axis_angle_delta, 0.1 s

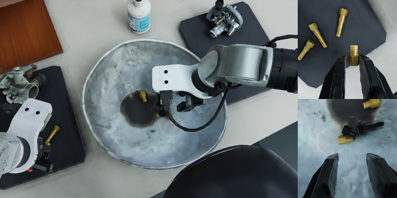R 283 -92 64, 12 33 -94, 93 -36 0, 33. L 287 195 77, 18 -16 -97, -65 -76 0, 14. Camera 83 60 690, 34 -14 -93, -38 -93 0

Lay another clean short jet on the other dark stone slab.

right position: -0.3 0.5 -0.8; rotation: -0.57 0.73 0.37 0.7; gripper: 3.4
left position: -0.1 0.6 -0.9; rotation: 0.41 0.43 0.80 1.2; gripper: 0.0
